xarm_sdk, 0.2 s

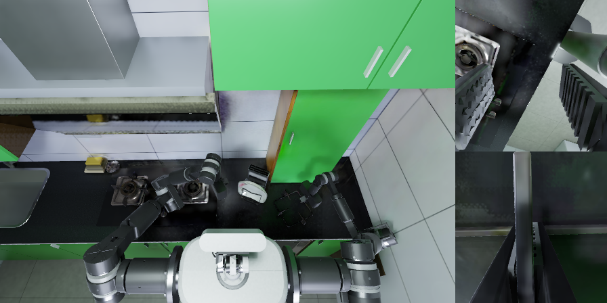R 468 -460 30, 0 -1 -100, 91 42 0, 5. L 366 67 403, 0 1 -100, -91 -42 0, 45. Camera -94 2 1419, 56 1 -83, 0 -100 -2
right.set_servo_cartesian([467.9, -459.7, 30.3, -180.0, 0.5, 114.6])
right.set_gripper_position(55)
left.set_servo_cartesian([366.4, 66.5, 403.5, -179.9, 0.3, -65.4])
left.set_gripper_position(480)

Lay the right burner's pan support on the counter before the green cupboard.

right.set_servo_cartesian([467.1, -459.4, 27.4, -180.0, 0.3, 114.8])
right.set_gripper_position(0)
left.set_servo_cartesian([366.4, 66.5, 403.5, -179.9, 0.3, -65.5])
left.set_gripper_position(478)
